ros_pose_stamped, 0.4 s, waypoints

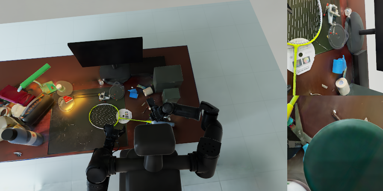R 311 -56 18, 5 4 -100, 36 -93 -2, 0. L 254 221 131, 81 -13 -57, -15 -99 2, 107. Camera 28 37 1344, 33 -1 -94, -4 -100 0
right_pose: {position: {x: 0.3112, y: -0.0556, z: 0.0183}, orientation: {x: -0.982, y: -0.184, z: -0.029, w: 0.015}}
right_gripper: {position: 0.0000}
left_pose: {position: {x: 0.2543, y: 0.2213, z: 0.1313}, orientation: {x: 0.885, y: -0.061, z: 0.460, w: 0.045}}
left_gripper: {position: 0.1066}

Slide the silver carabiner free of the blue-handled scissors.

right_pose: {position: {x: 0.3094, y: -0.0626, z: 0.0173}, orientation: {x: -0.983, y: -0.183, z: -0.027, w: 0.008}}
right_gripper: {position: 0.0002}
